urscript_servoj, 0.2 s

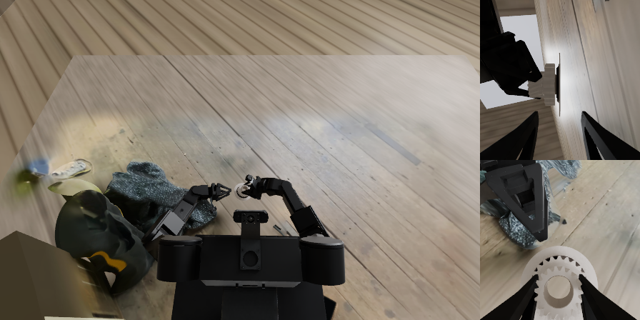R joints -24 11 29 -71 -19 53 33, 432 18 234, 20 79 -58, 97 -25 -1, 41. L joints 22 -27 -41 60 -68 22 57, 423 103 216, 15 -96 -25, 5 26 -96, 44. Camera -152 13 1442, 53 2 -85, 1 -100 -2
servoj([-0.4262, 0.1937, 0.5140, -1.2380, -0.3313, 0.9301, 0.5714]) # right
rq_move(151) # right
servoj([0.3767, -0.4748, -0.7200, 1.0519, -1.1900, 0.3754, 0.9890]) # left
rq_move(143) # left

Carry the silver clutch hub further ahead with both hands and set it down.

rq_move(255) # right
servoj([0.3784, -0.4671, -0.7220, 1.0491, -1.1964, 0.3734, 0.9829]) # left
rq_move(144) # left
